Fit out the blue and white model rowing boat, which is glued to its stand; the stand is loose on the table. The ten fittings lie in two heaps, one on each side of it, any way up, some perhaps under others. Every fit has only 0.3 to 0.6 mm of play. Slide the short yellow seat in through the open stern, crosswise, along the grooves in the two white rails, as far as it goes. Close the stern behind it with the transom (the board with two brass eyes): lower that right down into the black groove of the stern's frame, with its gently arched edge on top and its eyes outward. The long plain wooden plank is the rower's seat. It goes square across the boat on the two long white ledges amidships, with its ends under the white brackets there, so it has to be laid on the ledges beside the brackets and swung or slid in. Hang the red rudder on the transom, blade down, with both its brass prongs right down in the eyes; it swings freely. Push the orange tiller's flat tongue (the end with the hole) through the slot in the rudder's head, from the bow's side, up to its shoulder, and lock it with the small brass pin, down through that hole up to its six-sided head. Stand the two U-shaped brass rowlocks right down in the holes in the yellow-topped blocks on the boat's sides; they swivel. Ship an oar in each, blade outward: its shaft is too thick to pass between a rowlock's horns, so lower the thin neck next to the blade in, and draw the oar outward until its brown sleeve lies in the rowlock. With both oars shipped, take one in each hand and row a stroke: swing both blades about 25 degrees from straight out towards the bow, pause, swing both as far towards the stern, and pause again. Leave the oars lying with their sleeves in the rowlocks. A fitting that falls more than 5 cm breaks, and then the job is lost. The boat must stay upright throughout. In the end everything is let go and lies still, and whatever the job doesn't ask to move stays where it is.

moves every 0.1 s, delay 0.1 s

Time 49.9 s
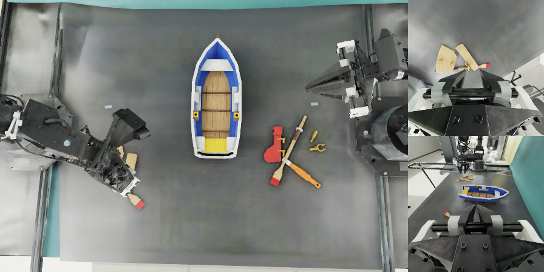C580 R547661306407534489487498599002 L441688261508598481576482438036

hold
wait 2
L498502500499500500500
L497505501498500500500
L497505501
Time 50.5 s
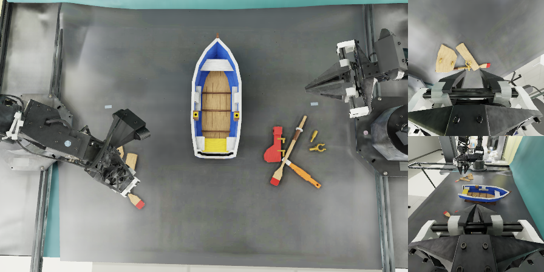C580 R547661306407534489487498599002 L441689261507598480576482438036

L498506502497500499500
L498506503497500499500
L498506504
L499506504498499499500
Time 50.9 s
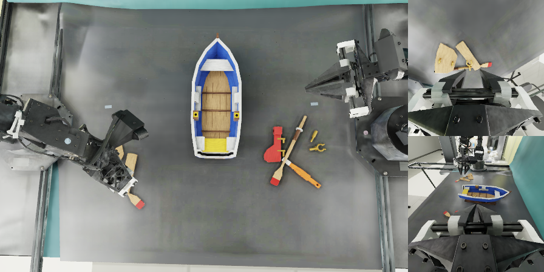C580 R547661306407534489487498599002 L439691260507597477576480438036

L499506504
L499506504498499499500
L499507503
L499508504498499499500
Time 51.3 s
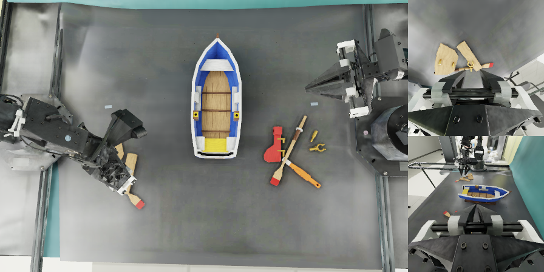C580 R547661306407534489487498599002 L438693261508596475576478439036

L499507503
L500507503
L501507502
L501507502
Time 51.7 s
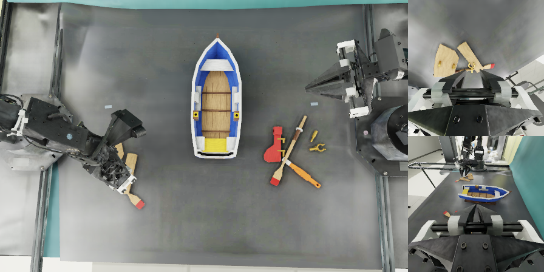C580 R547661306407534489487498599002 L438695261509596473576476440036

L501504502
L501502502
L501501502
L501501502
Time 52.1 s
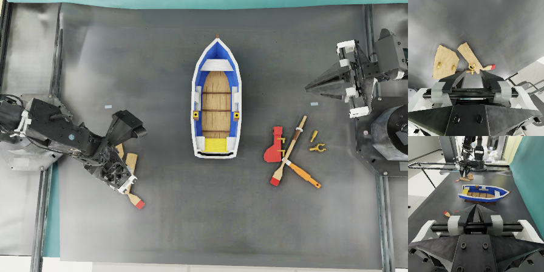C580 R547661306407534489487498599002 L438697261509596473576476440036

L501501502
L501501502
L500501502
L500501502
L501503501
